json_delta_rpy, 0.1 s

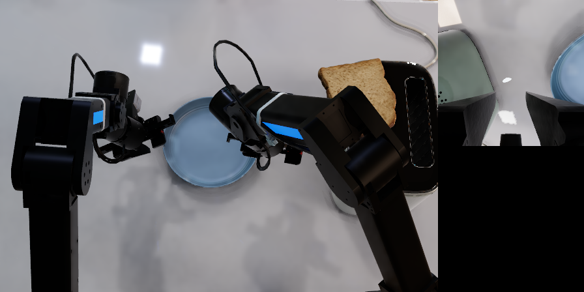R 332 -136 132, 9 -37 -92, 41 86 -31, 38. L 397 112 82, 3 -39 -92, -10 91 -40, 33. Camera -26 41 1170, 35 -5 -94, -15 -99 0

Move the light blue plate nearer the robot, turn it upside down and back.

{"right": {"position": {"x": -1.4, "y": 6.8, "z": -8.5}, "rotation": {"roll": 4.9, "pitch": -1.7, "yaw": -2.8}, "grip": 0.44}, "left": {"position": {"x": -0.3, "y": -0.1, "z": -0.8}, "grip": 0.39}}
